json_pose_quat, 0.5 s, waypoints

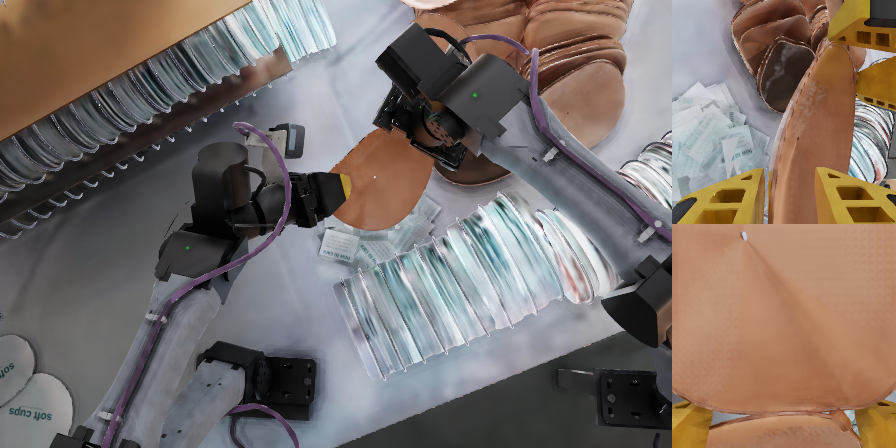R 346 53 183, 22 29 -93, -40 -84 -36, 70. L 275 159 186, 48 -69 -54, -21 -69 70, 21. Camera 54 20 932, 21 18 -96, 4 -98 -17
{"right": {"position": [0.346, 0.053, 0.183], "rotation": [0.171, -0.957, 0.224, -0.075], "gripper": 0.070}, "left": {"position": [0.275, 0.159, 0.186], "rotation": [0.395, 0.878, 0.003, 0.270], "gripper": 0.021}}

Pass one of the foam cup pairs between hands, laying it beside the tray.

{"right": {"position": [0.348, 0.052, 0.183], "rotation": [0.171, -0.956, 0.226, -0.077], "gripper": 0.062}, "left": {"position": [0.281, 0.162, 0.181], "rotation": [0.378, 0.884, 0.016, 0.275], "gripper": 0.000}}
